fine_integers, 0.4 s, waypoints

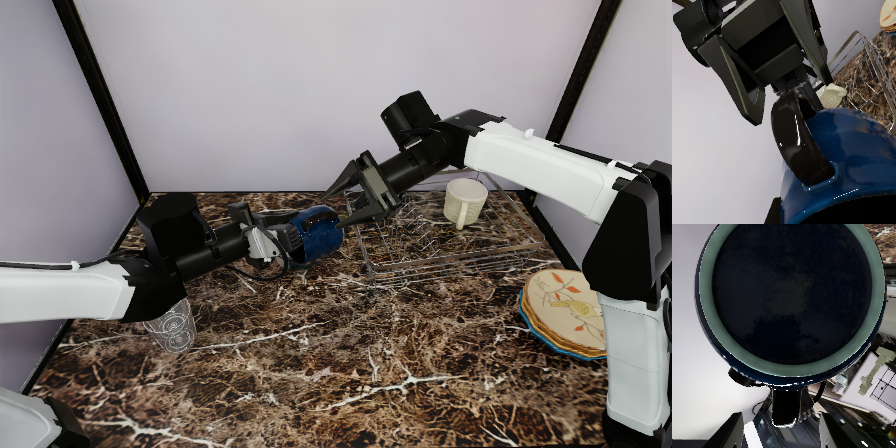R 282 15 302, -36 87 -33, -71 -49 -51, 48. L 298 85 274, 58 -82 -2, -38 -25 -89, 6. Camera -179 20 667, 76 -1 -65, -1 -100 0
28152,1534,30189,-19275,6000,9186,4784,29843,8491,27375,-11295,18607,-21250,633

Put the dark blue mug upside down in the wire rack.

27960,2634,29092,-19301,6294,9180,4178,29843,8491,27375,-11289,18608,-21247,0
